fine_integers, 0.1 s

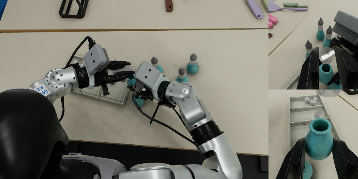R 283 -71 87, 41 83 -36, 89 -45 -1, 31. L 286 -71 165, 35 -85 -39, -93 -38 0, 19. Camera -8 -203 742, 37 18 -91, 4 -98 -18
28325,-7108,8676,-18701,-11456,-12667,3067,28551,-7110,16477,18277,-12252,12164,1894

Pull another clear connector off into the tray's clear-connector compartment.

25414,-6553,8674,-18409,-11732,-12449,0,28932,-4258,16129,18475,-12192,12125,0
